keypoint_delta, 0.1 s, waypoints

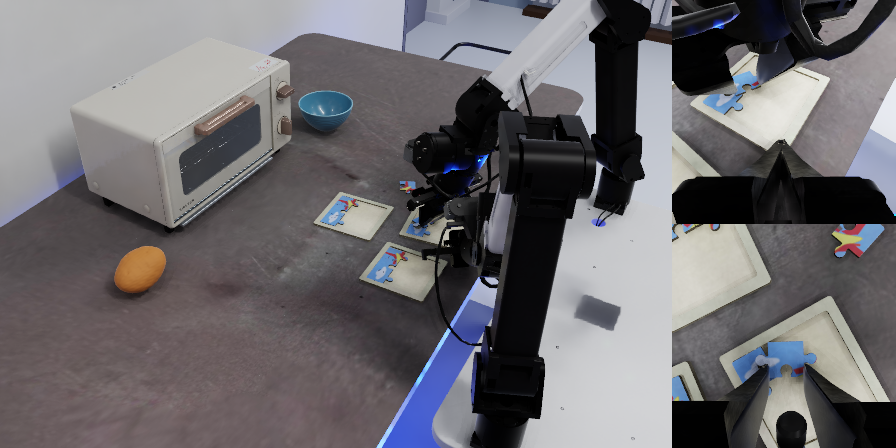R 169 741 988, -27 94 21, 79 9 61, 28. L 216 743 916, -11 57 81, 99 0 14, 0. Camera 758, 0 61 80, 100 0 0

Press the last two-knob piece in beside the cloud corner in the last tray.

R500493500507502501494502491 L500500500505500501496500500
